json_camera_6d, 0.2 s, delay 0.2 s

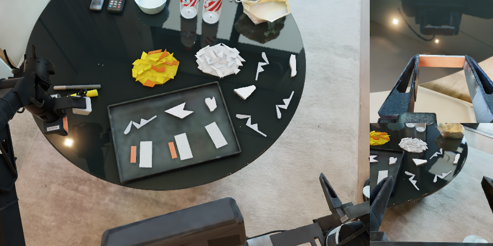R 322 94 563, -26 -81 53, 95 -30 2, 100. L -343 2 820, 0 35 94, 21 92 -34, 49. Camera 819, 0 -35 -94
{"right": {"position": [0.322, 0.094, 0.563], "rotation": [-0.143, -0.511, -0.848, 0.955, -0.298, 0.018], "gripper": 0.100}, "left": {"position": [-0.343, 0.002, 0.820], "rotation": [0.978, -0.195, 0.068, 0.207, 0.918, -0.339], "gripper": 0.049}}

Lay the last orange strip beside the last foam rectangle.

{"right": {"position": [0.320, 0.089, 0.556], "rotation": [-0.164, -0.519, -0.839, 0.949, -0.315, 0.009], "gripper": 0.100}, "left": {"position": [-0.334, 0.002, 0.816], "rotation": [0.977, -0.205, 0.059, 0.213, 0.917, -0.338], "gripper": 0.008}}
